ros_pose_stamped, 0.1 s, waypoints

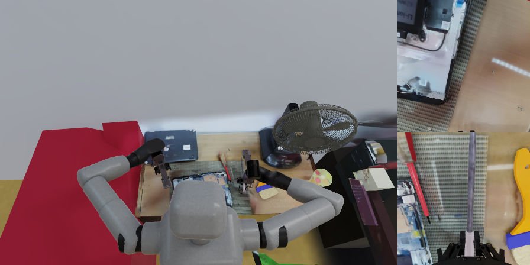R 332 -248 46, 14 0 -99, -1 -100 0, 14. L 413 205 39, 0 0 -100, -36 93 0, 12. Camera -131 5 1293, 54 -1 -84, -2 -100 -1
right_pose: {position: {x: 0.3319, y: -0.2477, z: 0.0458}, orientation: {x: -0.998, y: 0.007, z: -0.069, w: 0.001}}
right_gripper: {position: 0.0136}
left_pose: {position: {x: 0.4130, y: 0.2048, z: 0.0389}, orientation: {x: 0.183, y: -0.983, z: 0.000, w: 0.000}}
left_gripper: {position: 0.0118}

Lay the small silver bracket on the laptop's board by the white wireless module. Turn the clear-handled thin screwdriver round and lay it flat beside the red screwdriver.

right_pose: {position: {x: 0.3359, y: -0.2460, z: 0.0428}, orientation: {x: -0.996, y: -0.065, z: -0.068, w: 0.006}}
right_gripper: {position: 0.0009}
left_pose: {position: {x: 0.4110, y: 0.2048, z: 0.0369}, orientation: {x: 0.177, y: -0.984, z: -0.001, w: -0.002}}
left_gripper: {position: 0.0000}
